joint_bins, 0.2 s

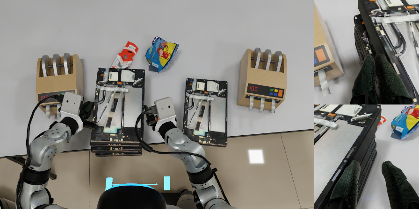R joints -24 1 12 -22 36 63 -23, 357 -4 139, 82 40 -40, 37 -92 -17, 27. L joints -28 62 2 -17 -74 67 11, 359 185 153, 78 -29 -56, -33 -94 4, 0. Camera 13 -7 944, 40 -2 -92, -2 -100 1

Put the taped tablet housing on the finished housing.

118 101 88 121 151 155 144 98 80 89 109 141 85 152 206 0
